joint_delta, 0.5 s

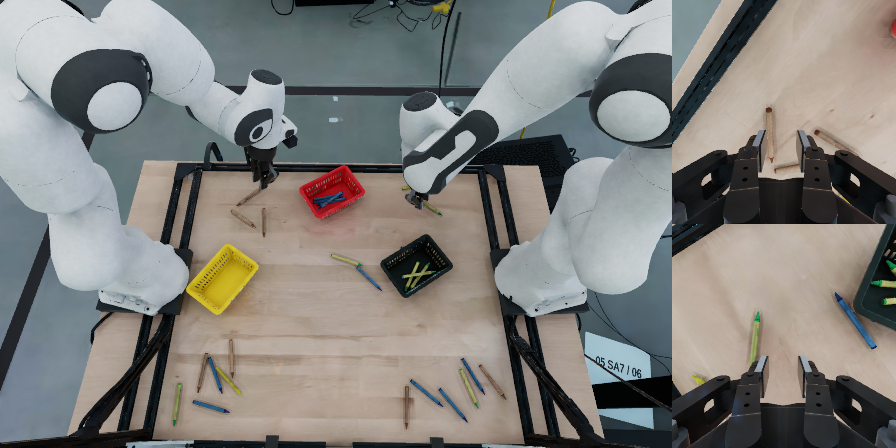R joints -9 5 -33 -158 5 148 124, 216 -220 80, -16 -18 -97, -83 56 3, 27. L joints 24 13 27 -147 -8 142 -30, 284 230 69, -21 20 -96, -76 -65 3, 28. Camera -312 4 1016, 44 1 -90, 1 -100 -1

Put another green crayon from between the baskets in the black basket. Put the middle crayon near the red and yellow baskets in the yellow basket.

R450596517519608557439500 L508499503412500618518501
